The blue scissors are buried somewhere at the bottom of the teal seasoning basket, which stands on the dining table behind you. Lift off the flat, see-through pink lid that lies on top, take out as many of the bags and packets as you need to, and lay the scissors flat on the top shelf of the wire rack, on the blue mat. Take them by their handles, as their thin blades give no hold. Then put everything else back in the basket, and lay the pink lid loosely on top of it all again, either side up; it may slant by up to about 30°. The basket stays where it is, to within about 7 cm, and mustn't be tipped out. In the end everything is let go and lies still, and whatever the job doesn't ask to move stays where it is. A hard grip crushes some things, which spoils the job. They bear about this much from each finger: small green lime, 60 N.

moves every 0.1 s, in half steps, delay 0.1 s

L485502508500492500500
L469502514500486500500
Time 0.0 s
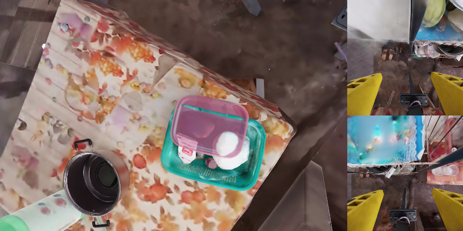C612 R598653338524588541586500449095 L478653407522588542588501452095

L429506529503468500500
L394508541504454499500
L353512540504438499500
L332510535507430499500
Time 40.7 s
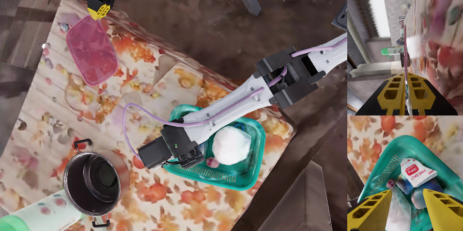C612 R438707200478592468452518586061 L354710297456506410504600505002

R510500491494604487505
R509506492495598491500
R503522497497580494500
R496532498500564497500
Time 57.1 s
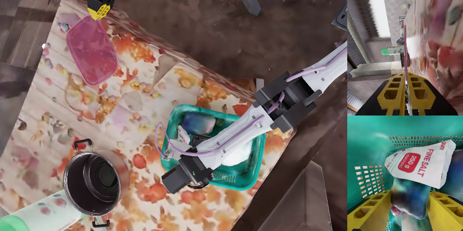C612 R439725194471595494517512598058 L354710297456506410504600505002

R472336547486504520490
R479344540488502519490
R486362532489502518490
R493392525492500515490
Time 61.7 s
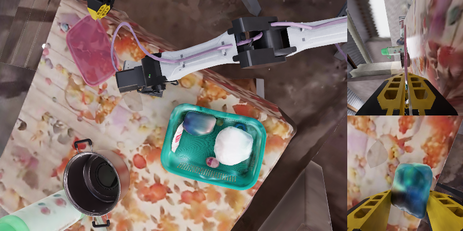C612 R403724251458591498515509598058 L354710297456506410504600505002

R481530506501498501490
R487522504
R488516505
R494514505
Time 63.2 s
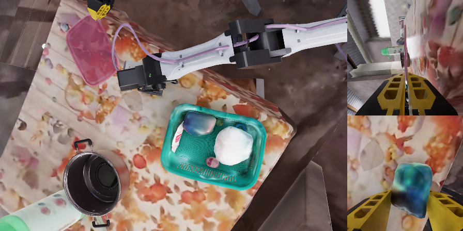C612 R401727252456590498513509599057 L354710297456506410504600505002

R504512502
R504512502499500496514
R504510502
R507508502499500496506
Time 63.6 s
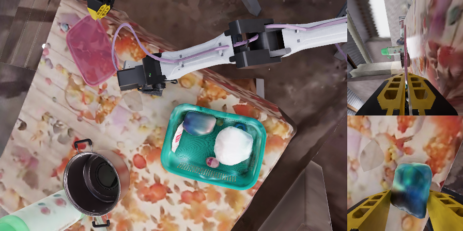C612 R400728252456590498514509599065 L354710297456506410504600505002

R506486497
R506460495499498501506
R510448493499498501507
R522426488499498501507
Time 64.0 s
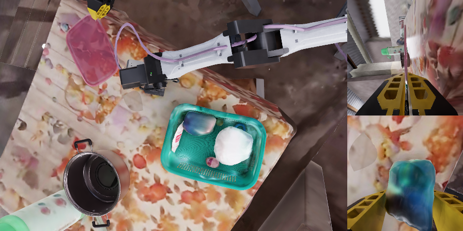C612 R401731253458591498514508599074 L354710297456506410504600505002

R532404485
R550378466496498504500
R555352445491496508500
R564346416488496511500
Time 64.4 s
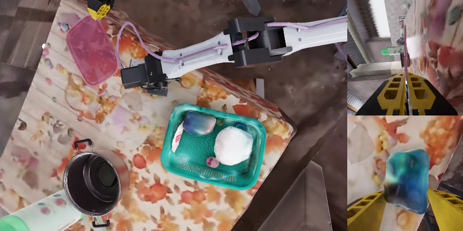C612 R406729253462593499514507599076 L354710297456506410504600505002

R569352385484496512500
R591390370486498505500
R605424368488500495500
R616446380492504491505
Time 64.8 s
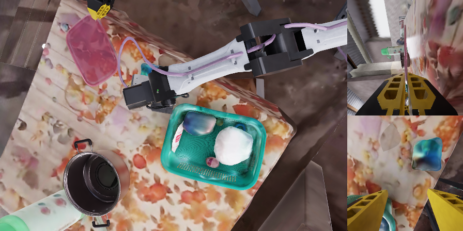C612 R417716238462592494511510599076 L354710297456506410504600505002

R618450392493506490505
R629462404497504484500
R621462413496504487500
R589452447497508494500
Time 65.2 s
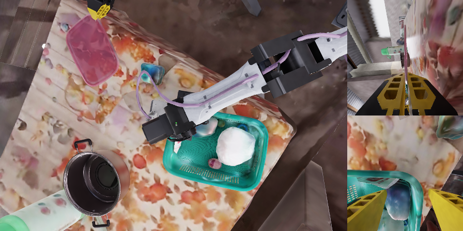C612 R433717221470595494511509599081 L354710297456506410504600505002

R563440468496510498500
R537432478493508504500
R528434480493504507500
R524434481493502507500
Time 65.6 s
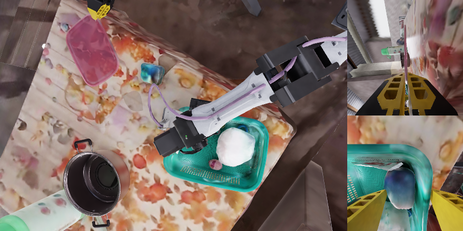C612 R441718218474597497515507599081 L354710297456506410504600505002

R521434481493500507500
R518436481493500507500
R518436481494500508500
R515438484492500509500
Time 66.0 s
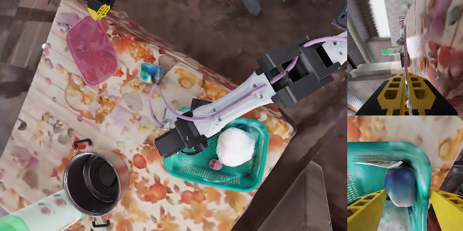C612 R442717218474597497516507599081 L354710297456506410504600505002

R509450486494500508500
R503470492494500505500
R497494500
R494512508
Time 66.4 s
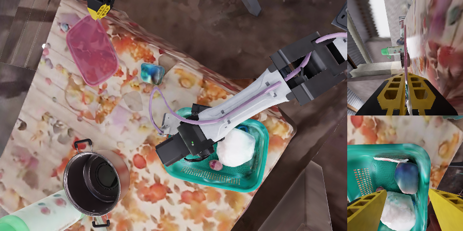C612 R444708215470595493514512598081 L354710297456506410504600505002

R494514508
R495514507
R497512505
R496512504
R496512504
R496512504
R497512503
R497512503
R500510503
R501506501
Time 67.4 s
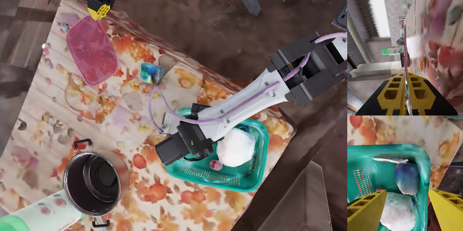C612 R444709215470595493515512598081 L354710297456506410504600505002

hold
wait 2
R499500499503492500500
R495500497503486500500
R489500491503468503493
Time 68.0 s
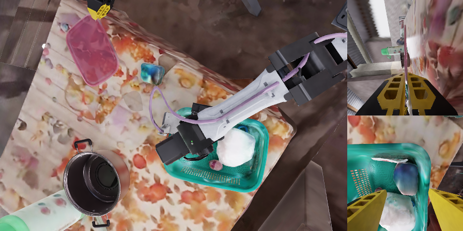C612 R444710215471595493514511598081 L354710297456506410504600505002

R482498486503454503493
R473492482502436509486
R465488475504422513490
R463484471502410517485
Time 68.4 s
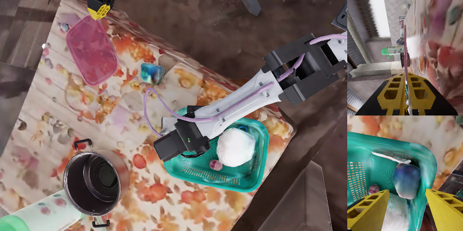C612 R442712215473596490493508599068 L354710297456506410504600505002

R461482468502404520489
R462482467502402523485
R462482467503402527490
R465482467503402530485
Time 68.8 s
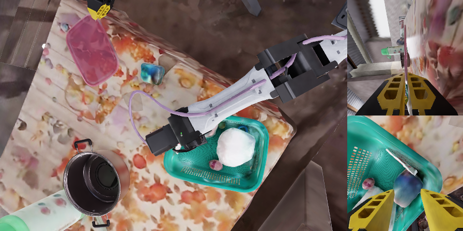C612 R436713213473594479447503584046 L354710297456506410504600505002

R465482467501402531489
R466478468501410531488
R469478471498420531493
R477478475499438525494
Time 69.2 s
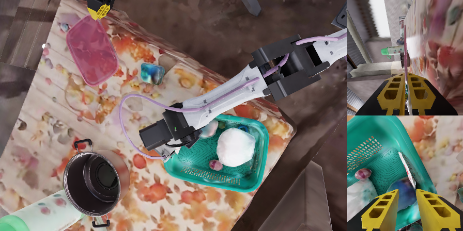C612 R433713211473592471419495559032 L354710297456506410504600505002

R484478476496452520500
R488478478496468514500
R491480481495480510500
R494480484493488507500
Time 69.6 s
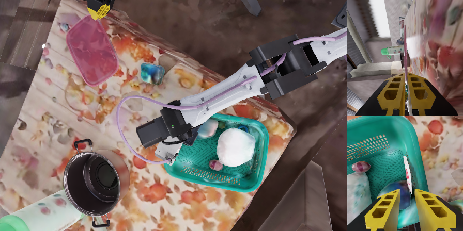C612 R431712209473590466409488539028 L354710297456506410504600505002

R495482486493492504500
R495484486493494504500
R495484488494496503500
R496486490494496503500
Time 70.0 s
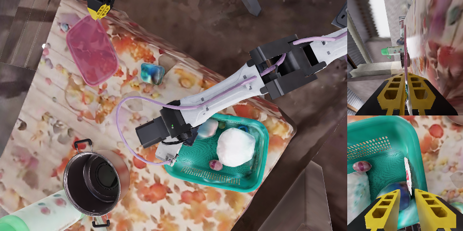C612 R431712209473590465408487537028 L354710297456506410504600505002

R496488493
R499496496
hold
hold
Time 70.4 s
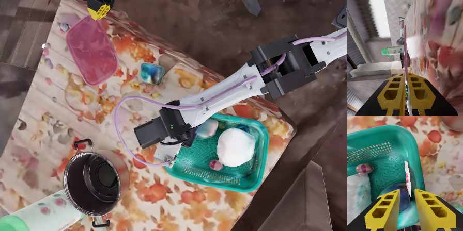C612 R430710207473588462408487536028 L354710297456506410504600505002

R501504501
R503504503
R503504503
R503504503
R501504501
R501504501
R501504501
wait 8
R497500500501502501505
R493500501501502501505
